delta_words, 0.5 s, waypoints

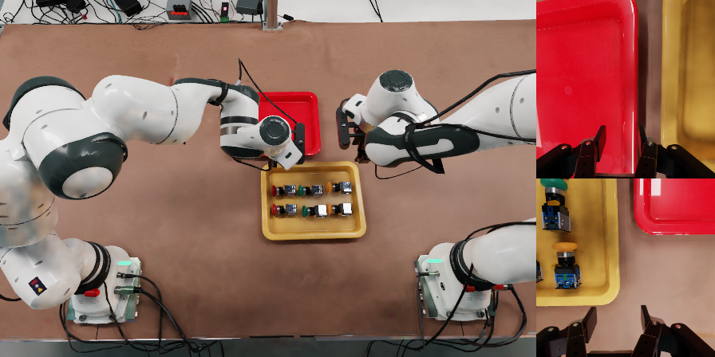R 282 930 442, 0 100 -1, -3 1 100, 57. L 8 983 474, 0 95 30, 0 30 -95, 42. Camera 1032, -1 94 35, 100 1 0

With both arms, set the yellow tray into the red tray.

R open 1 L right 19 up 52 near 145 tipnear 10 ccw 1 open 14
